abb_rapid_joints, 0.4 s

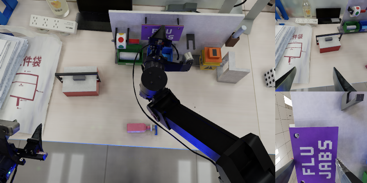R joints 41 123 79 47 48 88, 524 -41 201, 99 -15 -1, -1 0 -100, 74. L joints 5 27 34 -35 9 5, 236 295 206, 86 -8 -50, -9 -100 1, 64. Camera 162 13 759, 31 1 -95, 5 -100 1
T_ROB_R: MoveAbsJ [40.8,123.0,79.5,46.7,48.2,87.7], vmax, fine, tool0;
T_ROB_R: g_MoveTo 73.9;
T_ROB_L: MoveAbsJ [4.5,27.3,34.5,-35.3,8.9,4.9], vmax, fine, tool0;
T_ROB_L: g_MoveTo 63.9;

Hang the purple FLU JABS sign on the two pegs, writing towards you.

T_ROB_R: MoveAbsJ [40.4,123.7,81.2,46.0,47.9,87.8], vmax, fine, tool0;
T_ROB_R: g_MoveTo 61.8;
T_ROB_L: g_MoveTo 64.0;
